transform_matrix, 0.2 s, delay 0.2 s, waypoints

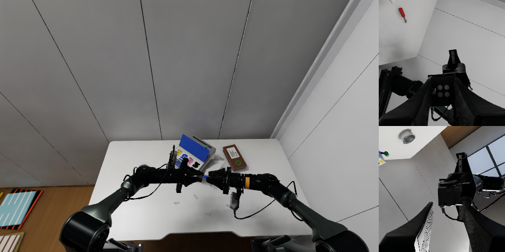R 233 -49 315, 25 94 -21, -81 33 49, 39. L 245 1 306, 12 -95 -27, 42 -20 88, 28. Camera -84 59 985, 67 -3 -74, -3 -100 2
right matrix: -0.531 -0.808 0.254 0.233 -0.046 0.327 0.944 -0.049 -0.846 0.490 -0.210 0.315; gripper: 0.039
left matrix: 0.898 0.424 0.120 0.245 0.222 -0.200 -0.954 0.001 -0.381 0.883 -0.274 0.306; gripper: 0.028

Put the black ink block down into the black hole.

right matrix: -0.733 -0.392 0.556 0.257 0.322 0.519 0.792 -0.119 -0.599 0.759 -0.254 0.249; gripper: 0.030
left matrix: 0.997 -0.006 0.076 0.287 0.056 -0.627 -0.777 -0.006 0.053 0.779 -0.624 0.232; gripper: 0.018
